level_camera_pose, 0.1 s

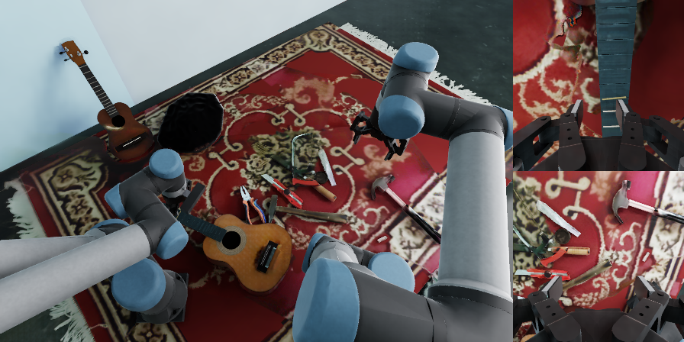R 309 650 474, 1 100 -4, 77 -3 -64, 85. L -271 859 403, -14 99 6, -45 -1 -89, 39. Camera 968, -2 85 53, 100 2 0
R577663369501600496577497436085 L432715351486599506455499411039

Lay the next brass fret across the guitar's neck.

L448711372489599506444499417039
